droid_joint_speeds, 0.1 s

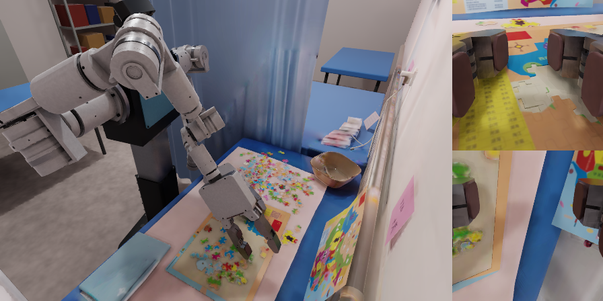R joints 25 106 116 94 -110 44 34, 574 -247 73, 64 -19 -74, 76 1 65, 101. L joints 82 85 146 80 -107 25 -89, 517 -54 22, 86 -46 -21, -47 -88 0, 51. Camera 635 -750 812, -29 77 -56, 94 35 0

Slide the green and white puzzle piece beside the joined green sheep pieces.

[-0.27, -0.33, 0.21, -0.17, -0.21, 0.25, -0.16, 0.00, 0.00, 0.00, 0.00, 0.00, 0.00, 0.00, 0.00, 0.50]
